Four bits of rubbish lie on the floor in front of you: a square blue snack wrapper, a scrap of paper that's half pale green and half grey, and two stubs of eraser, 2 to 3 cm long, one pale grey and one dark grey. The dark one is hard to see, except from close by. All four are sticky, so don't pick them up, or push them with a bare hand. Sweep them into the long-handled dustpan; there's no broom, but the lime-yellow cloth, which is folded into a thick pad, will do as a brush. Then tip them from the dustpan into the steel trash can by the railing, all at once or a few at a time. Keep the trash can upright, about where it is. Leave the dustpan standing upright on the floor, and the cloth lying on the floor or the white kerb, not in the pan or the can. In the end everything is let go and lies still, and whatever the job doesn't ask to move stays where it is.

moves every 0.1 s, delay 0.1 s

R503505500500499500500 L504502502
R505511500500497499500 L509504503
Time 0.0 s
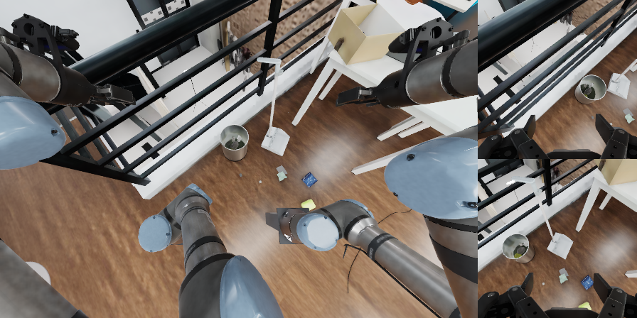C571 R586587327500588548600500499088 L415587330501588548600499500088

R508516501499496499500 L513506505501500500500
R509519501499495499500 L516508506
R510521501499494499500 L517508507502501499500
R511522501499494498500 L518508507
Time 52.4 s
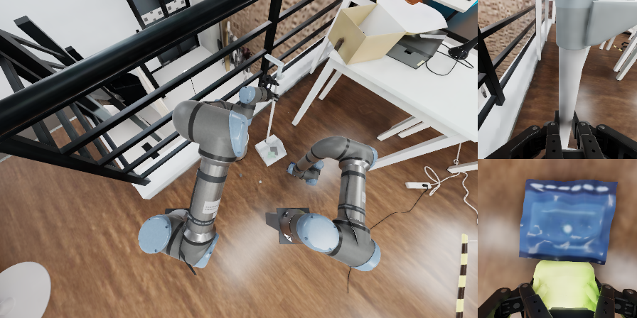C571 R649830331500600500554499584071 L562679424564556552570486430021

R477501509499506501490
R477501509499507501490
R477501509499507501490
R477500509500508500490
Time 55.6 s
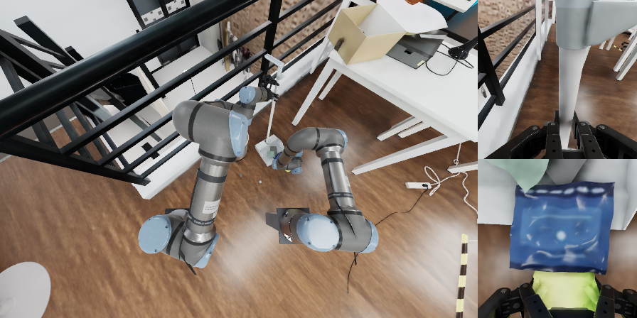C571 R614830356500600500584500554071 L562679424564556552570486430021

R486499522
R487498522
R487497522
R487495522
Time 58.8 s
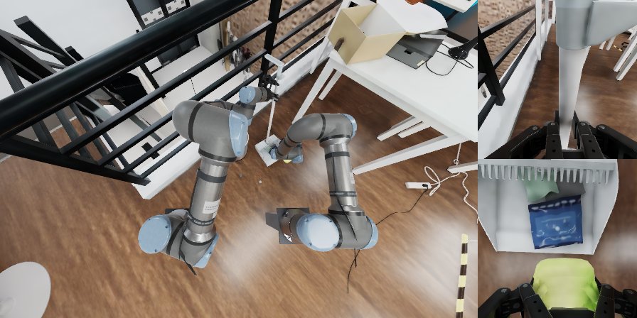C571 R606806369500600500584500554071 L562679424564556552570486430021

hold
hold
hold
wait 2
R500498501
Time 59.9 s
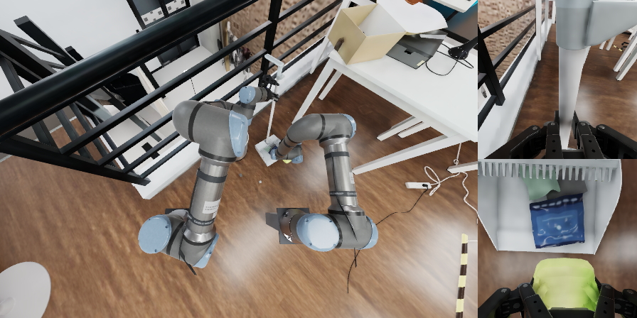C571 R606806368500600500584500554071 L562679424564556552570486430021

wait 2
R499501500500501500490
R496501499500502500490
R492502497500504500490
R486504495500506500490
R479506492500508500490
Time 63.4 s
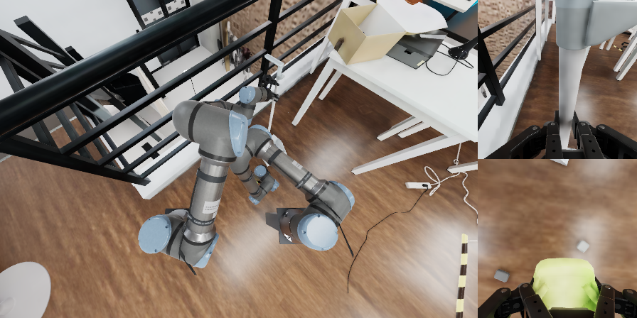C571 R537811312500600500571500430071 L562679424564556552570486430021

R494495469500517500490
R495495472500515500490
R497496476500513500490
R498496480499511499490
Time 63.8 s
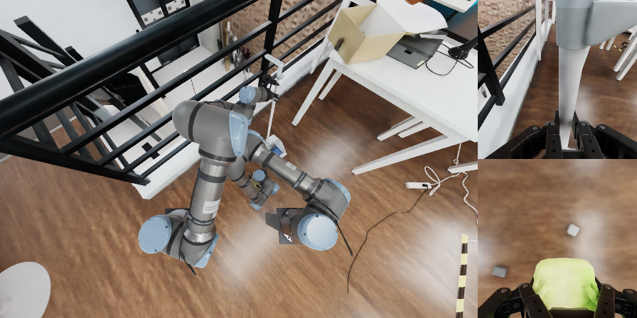C571 R535810306500600500562501422071 L562679424564556552570486430021

R499497484499509499490
R501498488499506499490
R502499491500504499490
R502500494
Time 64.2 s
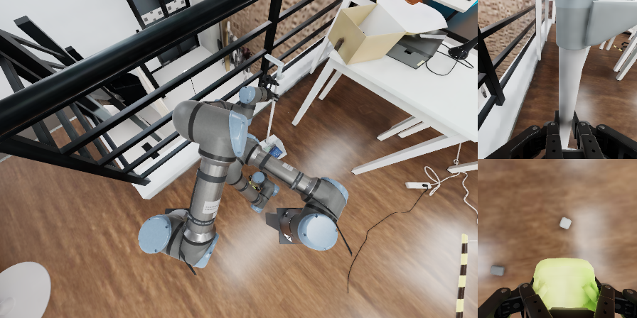C571 R534809302500600500555500417071 L562679424564556553570486430021

R503500496
R503500497
R503500498
R503500498
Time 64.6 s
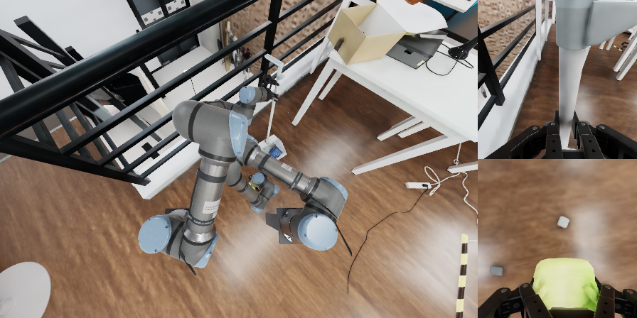C571 R534809301500600501555500416071 L562679424564556552570486430021

R502500498
R501501499
hold
hold
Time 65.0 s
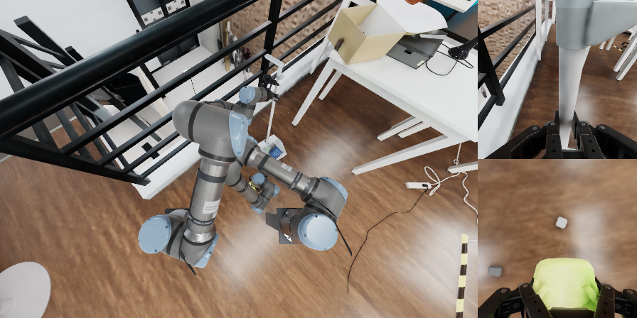C571 R535809301501600500555500416071 L562679424564556552570486430021

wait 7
R501505501
R502511502
R503517503
R505521503
R505523504
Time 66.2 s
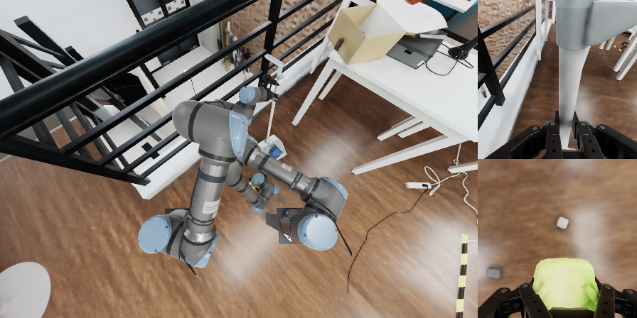C571 R535811301500600500555500416071 L562679424564556553570486430021

R505524504
R505524504
R504522503
R505522503
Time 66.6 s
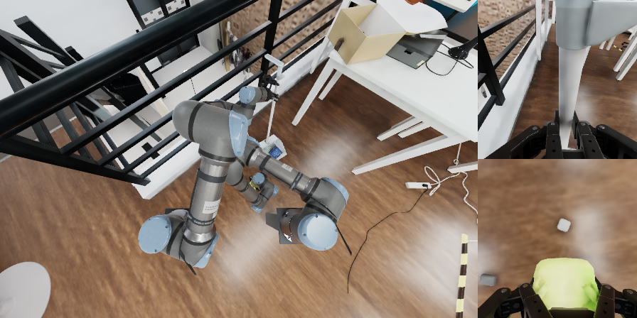C571 R536817302500600500555500416071 L562679424564556553570486430021

R506522504
R508523504
R509523505
R509523505
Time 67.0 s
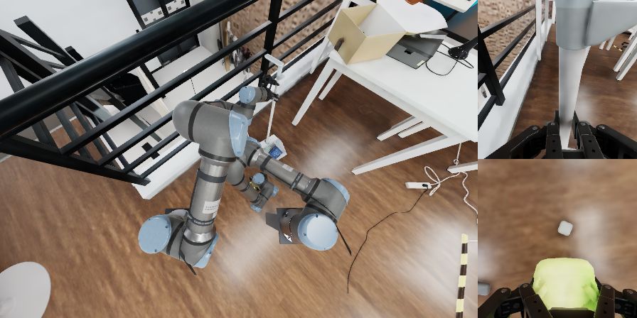C571 R537823303500600500555500416071 L562679424564556553570486430021

R509523505
R509524504
R507518503
R510513505
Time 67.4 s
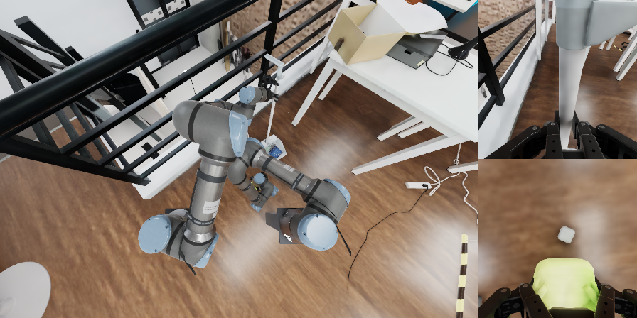C571 R539828305500600500555500416071 L562679424564556553570486430021

R513507507
R517504510
R519502511
R521501512
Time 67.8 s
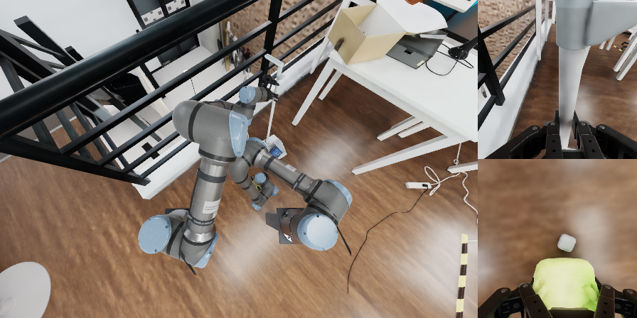C571 R541830306500600500555500416071 L562679424564556553570486430021

R521500513
R521500514
R520499515
R515499512
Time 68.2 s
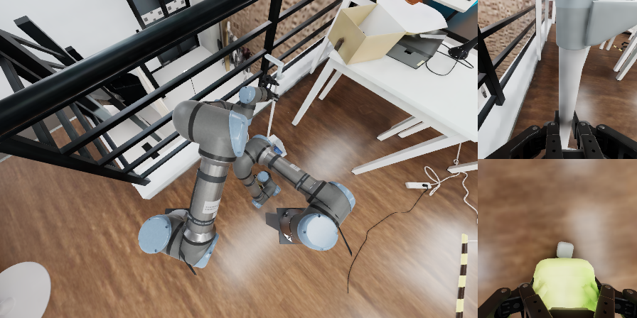C571 R547830309501600500555500416071 L562679424564556553570486430021

R516499512500499501490
R516499512500497501490
R518499513500496501490
R519499513500496500490
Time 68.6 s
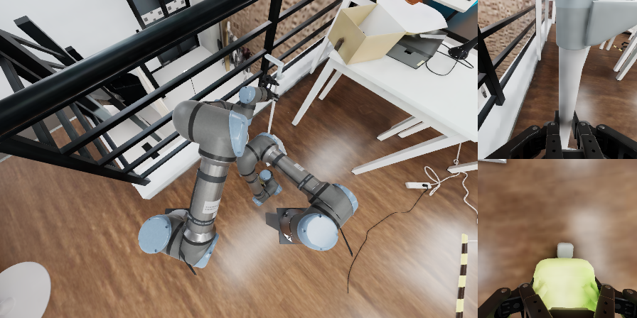C571 R551830312500600500556500417071 L562679424564556553570486430021

R520499514500496500490
R520499514500496500490
R520499514500496500490
R520499514500496500490
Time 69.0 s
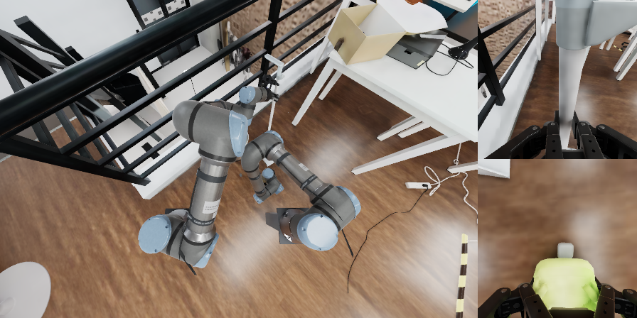C571 R556830314500600500558500419071 L562679424564556553570486430021

R516499511500497500490
R516499512500495500490
R516499512500493500490
R518500513500491500490
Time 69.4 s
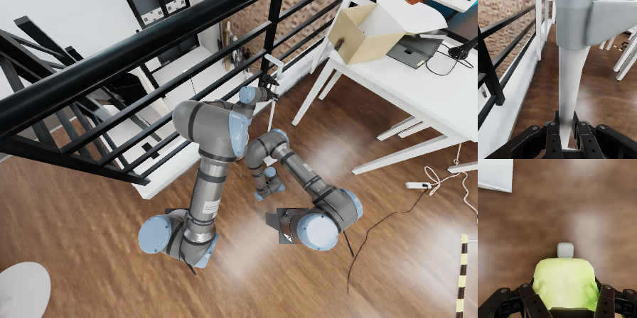C571 R560830317500600500561499421071 L562679424564556553570486430021

R519500514500490500490
R520499514501490500490
R520499515501489500490
R516499512501492500490
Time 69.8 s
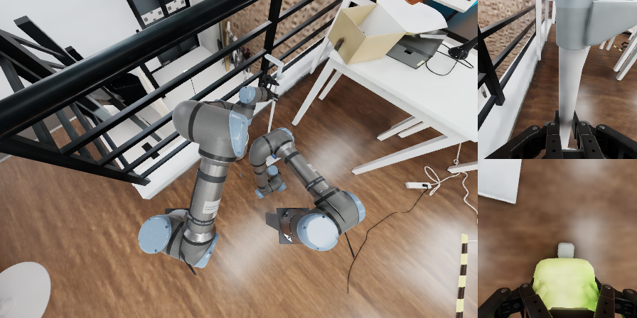C571 R565830320500600500568499427071 L562679424564556553570486430021

R516499513500490500490
R517499513500488500490
R518499514500485500490
R518499513500485500490
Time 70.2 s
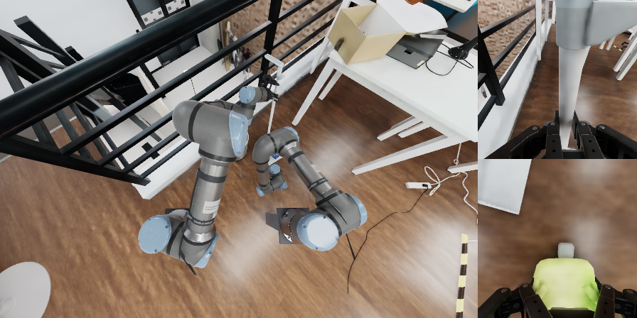C571 R569830323500600500574499433071 L562679424564556553570486430021

R518499514500482500490
R519499514500480500490
R518499514500480500490
R518499515500477501490
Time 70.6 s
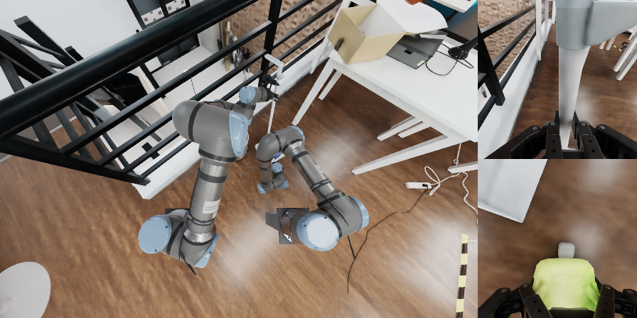C571 R574830326500600499584499445071 L562679424564556553570486430021

R518499516501475501490
R515499514501478501490
R515499515501476500490
R515499516500474500490
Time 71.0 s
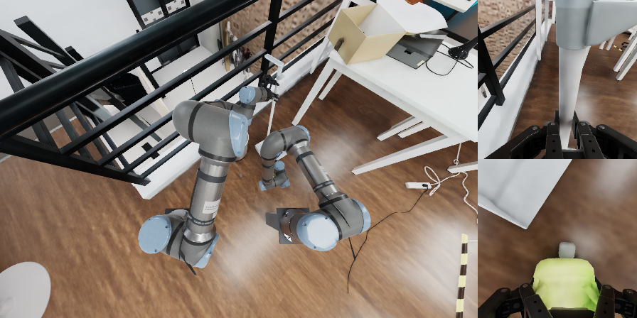C571 R578830329500600500593500462071 L562679424564556553570486430021

R512499513500479500490
R512499514500477500490
R513499516500475500490
R513499518500472500490
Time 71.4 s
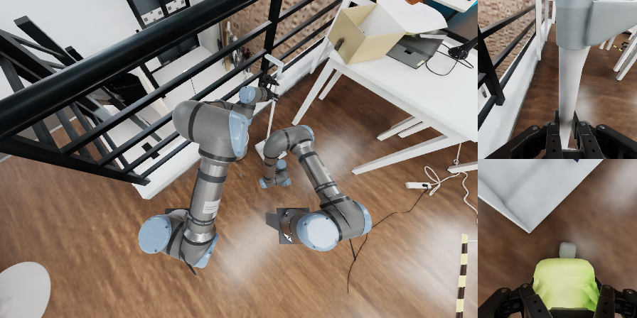C571 R580830331500600500598500479071 L562679424564556553570486430021

R513499520500469500490
R510499522501473500490
R507499524501478500490
R505499525501482500490
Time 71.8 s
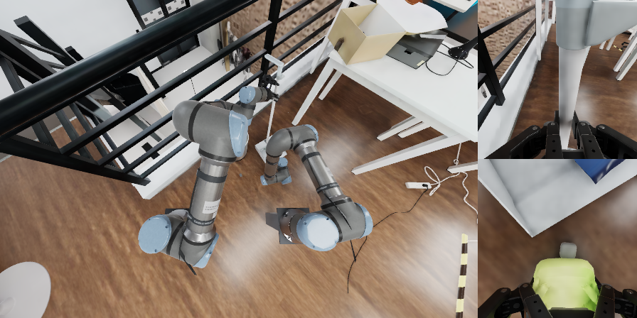C571 R583830336500600499600500502071 L562679424564556552570486430021

R503499525500486500490
R501498526500490500490
R499497526500494500490
R497496526500496500490
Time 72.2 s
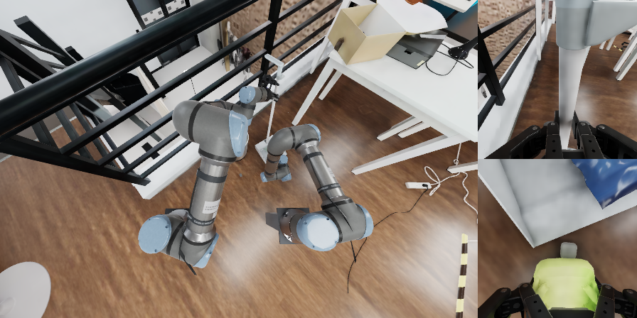C571 R584830341500600500599500515071 L562679424564556552570486430021

R496495526
R496494526
R497494522
R497494522
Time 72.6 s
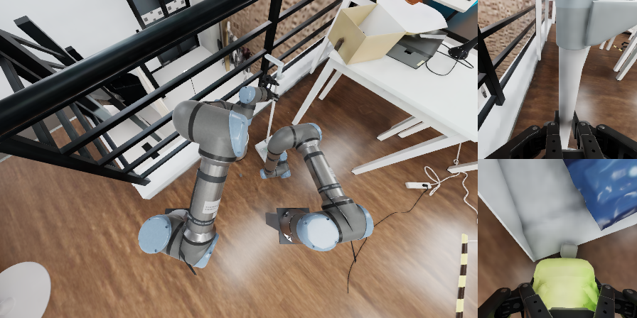C571 R583830347500600499598500517071 L562679424564556552570486430021

R496495523
R496495524
R496494525
R496494526
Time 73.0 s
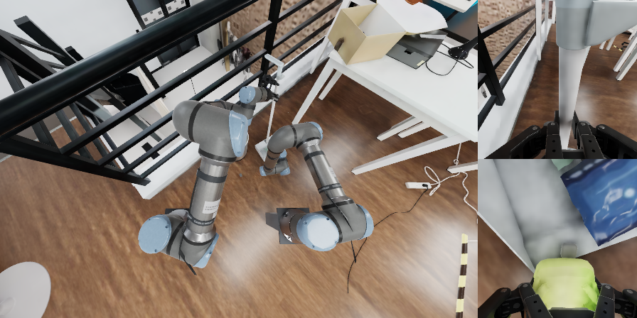C571 R583829352500600499598500518071 L562679424564556552570486430021

R496494523
R496496523
R496497523
R496498524
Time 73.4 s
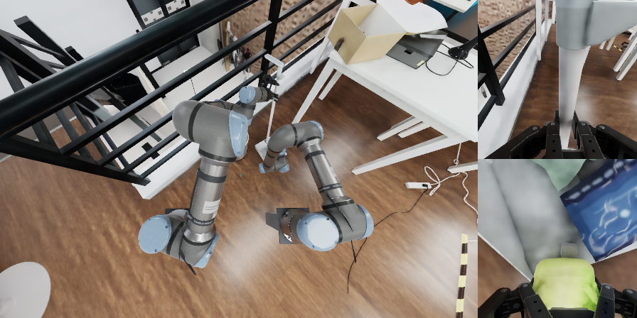C571 R582828357500600499598500518071 L562679424564556552570486430021

R496498524
R499477509
R501456494
R503436482
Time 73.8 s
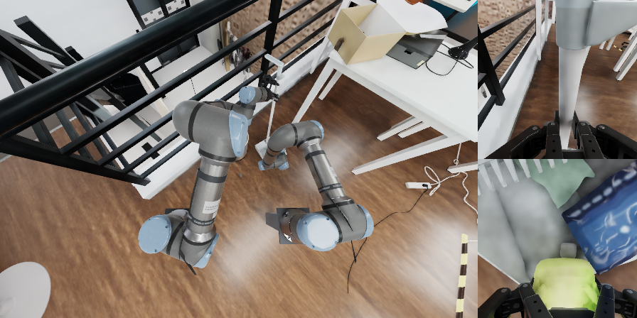C571 R581825362500600499598500518071 L562679424564556552570486430021

R505422473
R504436478
R503454484
R502473491
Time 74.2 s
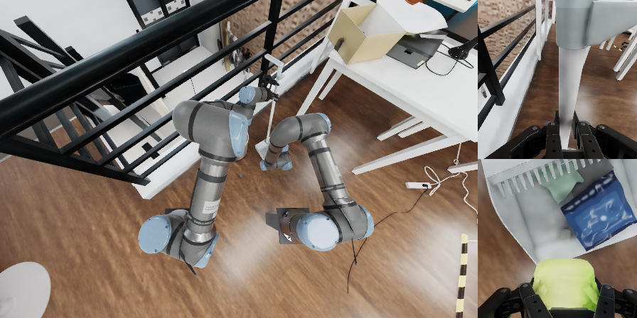C571 R582811357500600499598500518071 L562679424564556552570486430021

R501486496
R500493499
R500496500
hold
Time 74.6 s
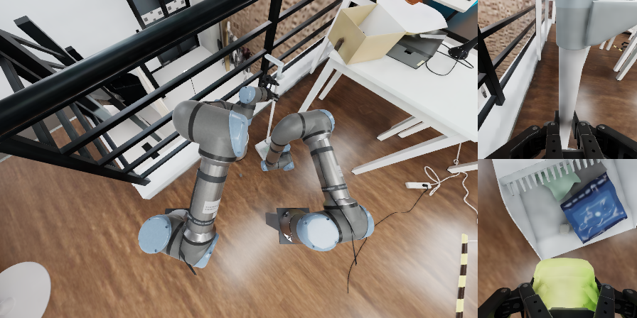C571 R582806355500600500598500518071 L562679424564556552570486430021

hold
R500502501
R500503501
R500503501
R500503500
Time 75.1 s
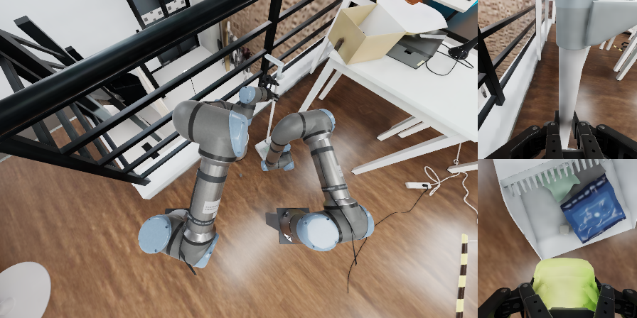C571 R582805355500600500598500518071 L562679424564556552570486430021

R500503498
R500502498
R500501498
hold
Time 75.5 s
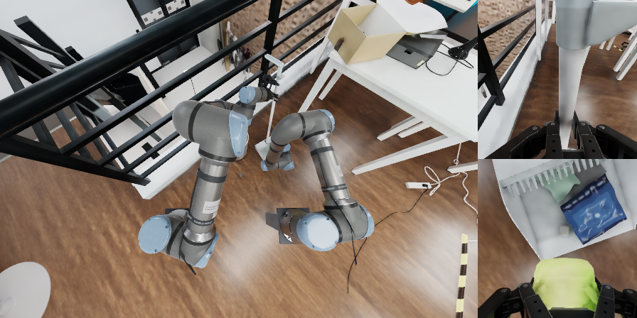C571 R582806355500600500598500517071 L562679424564556552570486430021

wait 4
R497499501500502500490
R493499501500504500490
R489500502501506500490
R484500502501509500490
R479500503501511500490
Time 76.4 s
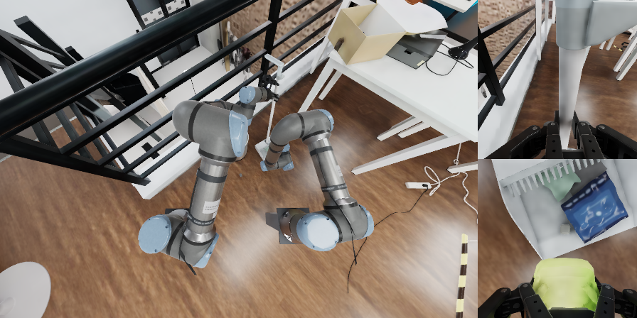C571 R580806355500600500599500514071 L562679424564556552570486430021

R474501502500514500490
R469502501500516500490
R465502500500518500490
R461503499500520500490
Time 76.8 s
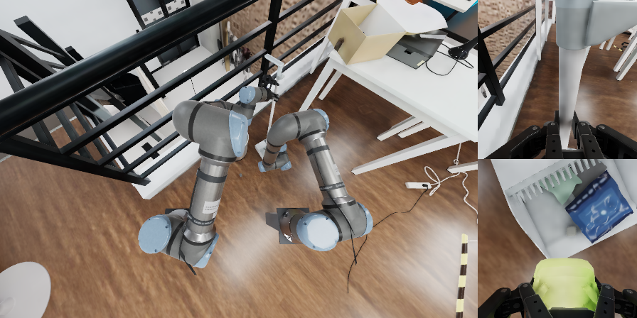C571 R575806355500600500600500504071 L562679424564556552570486430021

R457503499500522500490
R453503498500524500490
R450503497500526500490
R448503495500527500490
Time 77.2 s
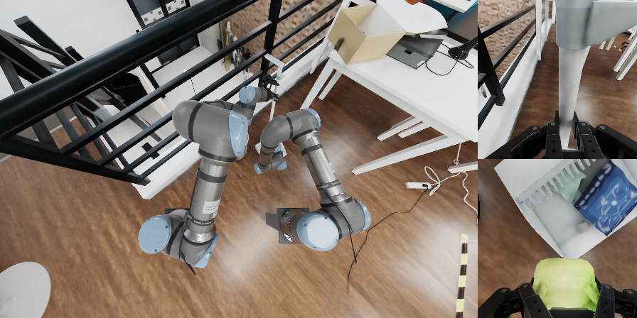C571 R565807355500600500599500486071 L562679424564556552570486430021

R446503494500528500490
R444504492500529500490
R443504490500530500490
R441504488501531500490
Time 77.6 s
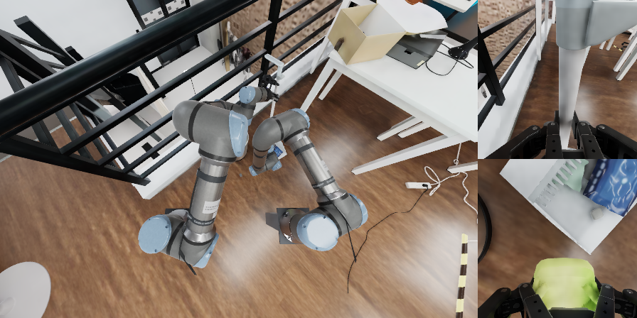C571 R551807353500600499592500461071 L562679424564556552570486430021

R441504485501532500490
R440504483501532500490
R441504482500532500490
R441504480500532500490
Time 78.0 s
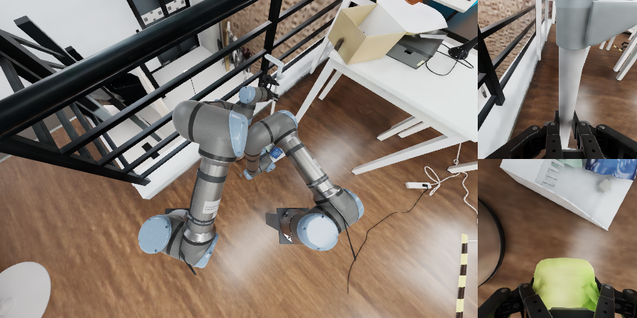C571 R538808350500600500581500441071 L562679424564556552570486430021

R442504478500532500490
R443504476500532500490
R445504475500532500490
R447503474500531500490
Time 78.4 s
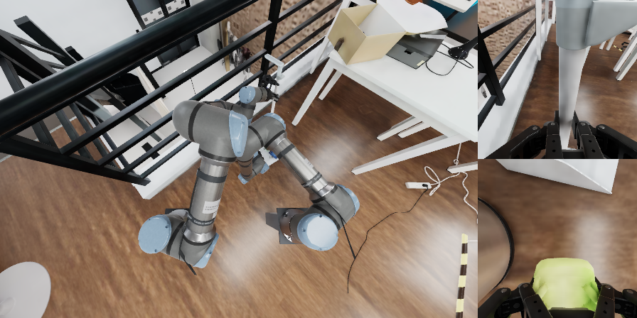C571 R525809345501600500562500422071 L562679424564556552570486430021

R449503473500530500490
R451503473500529500490
R454503473500528500490
R457503473500527501490
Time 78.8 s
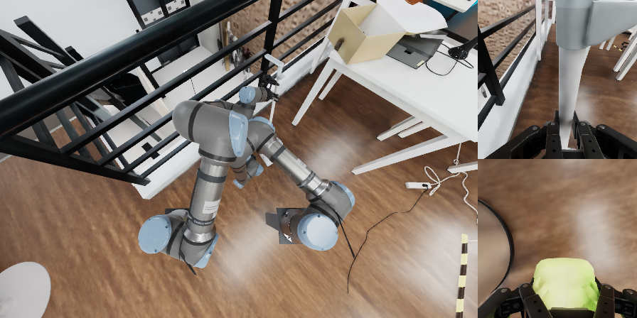C571 R512810339501600500540499409071 L562679424564556552570486430021

R460503473500525501490
R463503474500524501490
R466503476500522500490
R469503477500520500490
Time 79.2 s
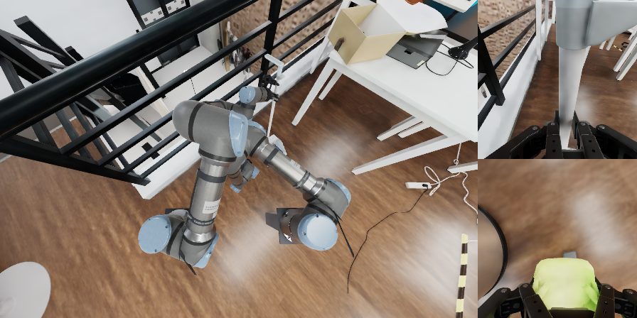C571 R503810332500600499520499402071 L562679424564556552570486430021

R473502480500517500490
R477502482500515500490
R481502485500512500490
R485502488500510500490
